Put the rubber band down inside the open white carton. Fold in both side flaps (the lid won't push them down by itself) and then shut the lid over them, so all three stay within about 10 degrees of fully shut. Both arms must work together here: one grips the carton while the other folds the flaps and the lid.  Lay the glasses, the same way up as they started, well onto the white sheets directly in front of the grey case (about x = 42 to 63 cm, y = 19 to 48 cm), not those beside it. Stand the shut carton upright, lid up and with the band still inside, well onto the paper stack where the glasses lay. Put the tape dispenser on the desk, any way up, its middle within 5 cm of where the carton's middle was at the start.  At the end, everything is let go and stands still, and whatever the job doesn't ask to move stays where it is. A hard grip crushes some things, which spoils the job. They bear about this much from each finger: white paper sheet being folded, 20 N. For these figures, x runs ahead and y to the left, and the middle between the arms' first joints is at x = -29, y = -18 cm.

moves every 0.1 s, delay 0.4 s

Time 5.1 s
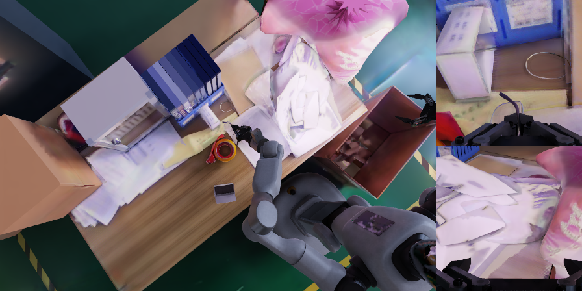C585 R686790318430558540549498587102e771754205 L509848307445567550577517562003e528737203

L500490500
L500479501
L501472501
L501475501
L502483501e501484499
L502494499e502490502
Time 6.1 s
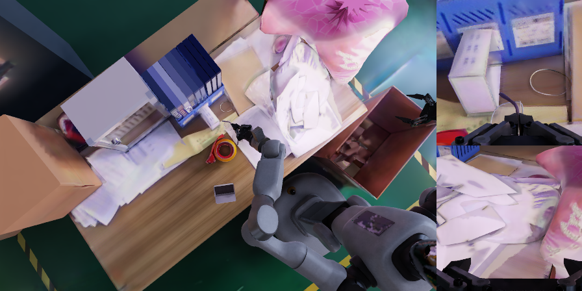C585 R686790318430558540549498587102e771754205 L509837307445567550576517562003e527729201

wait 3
L499492500
L498485500
L494466499
L492453497
L477455494
L465469489500499500500
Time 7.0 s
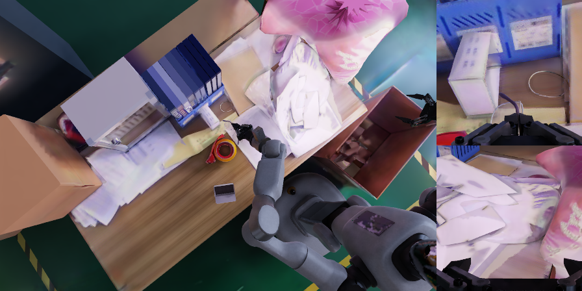C585 R686790318430558540549498587102e771754205 L509835307445567550577517562003e527727200

L447488482
L438497481500497500500
L431503476500496501500e486511472
L432501478500497501500e487512474
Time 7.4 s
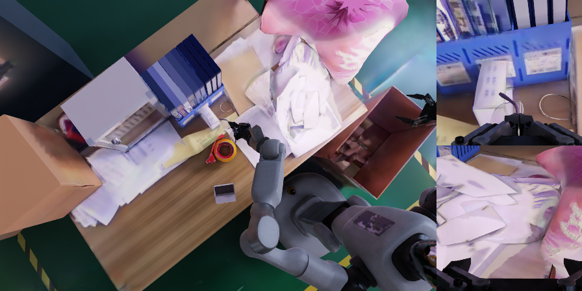C585 R686790318430558540549498587102e771754205 L503819305445567550577517562003e525718193

L434504477500497500500
L432502478500497500500
L430504476500496500500
L429502476500496501500
